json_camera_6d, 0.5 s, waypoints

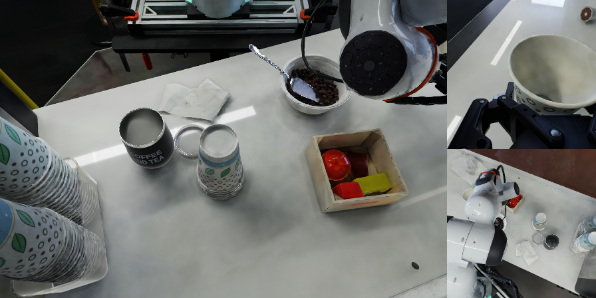R 392 -169 552, 68 -23 70, 61 71 -35, 77. Camera 532, -2 -46 -89
{"arm": {"position": [0.392, -0.169, 0.552], "rotation": [0.415, -0.664, -0.622, 0.608, 0.711, -0.353], "gripper": 0.077}}

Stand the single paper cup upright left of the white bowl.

{"arm": {"position": [0.401, -0.143, 0.590], "rotation": [0.379, -0.676, -0.632, 0.626, 0.690, -0.363], "gripper": 0.078}}
